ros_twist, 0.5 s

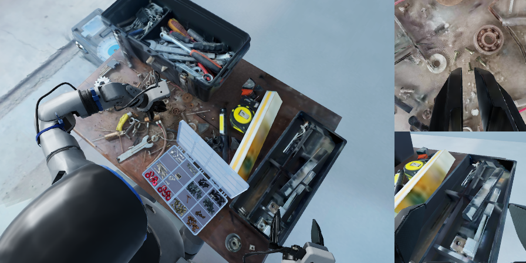R 228 -277 142, 89 36 -27, 36 -93 -4, 82. L 300 210 19, 45 -29 -85, -54 -84 0, 11. Camera 116 -68 680, 26 19 -95, 60 -80 0

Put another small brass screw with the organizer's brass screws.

right_twist: {linear: {x: 0.000, y: 0.000, z: 0.000}, angular: {x: 0.00, y: 0.00, z: 0.00}}
right_gripper: {position: 0.082}
left_twist: {linear: {x: 0.000, y: 0.001, z: -0.011}, angular: {x: 0.00, y: 0.00, z: 0.00}}
left_gripper: {position: 0.010}
